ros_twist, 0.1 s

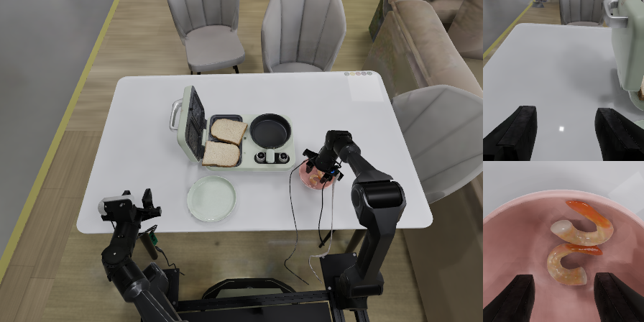R 377 -238 50, -3 10 -99, -66 -75 -5, 43. L 226 334 218, 92 9 -37, 10 -100 -1, 43. Camera -84 15 957, 50 2 -87, 1 -100 -2

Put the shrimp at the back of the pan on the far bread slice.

right_twist: {linear: {x: -0.001, y: 0.003, z: -0.021}, angular: {x: -0.01, y: -0.04, z: 0.01}}
right_gripper: {position: 0.041}
left_twist: {linear: {x: 0.000, y: 0.000, z: 0.000}, angular: {x: 0.00, y: 0.00, z: 0.00}}
left_gripper: {position: 0.042}
